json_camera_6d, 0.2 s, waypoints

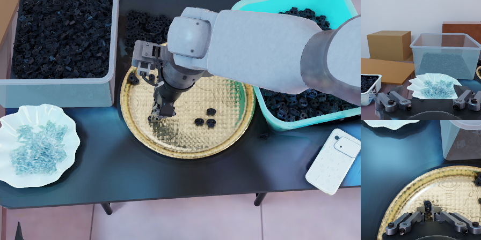R -58 -6 990, -29 42 86, 2 -90 45, 13. L -318 183 766, -12 -76 64, 99 -13 4, 90. Camera 915, 0 -43 -90
{"right": {"position": [-0.058, -0.006, 0.990], "rotation": [-0.956, -0.151, -0.253, 0.024, -0.895, 0.445], "gripper": 0.013}, "left": {"position": [-0.318, 0.183, 0.766], "rotation": [-0.053, -0.638, -0.768, 0.991, -0.128, 0.038], "gripper": 0.090}}

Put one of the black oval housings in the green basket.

{"right": {"position": [-0.035, -0.027, 0.964], "rotation": [-0.955, -0.154, -0.253, 0.028, -0.897, 0.442], "gripper": 0.003}, "left": {"position": [-0.318, 0.183, 0.766], "rotation": [-0.053, -0.638, -0.768, 0.991, -0.128, 0.038], "gripper": 0.090}}
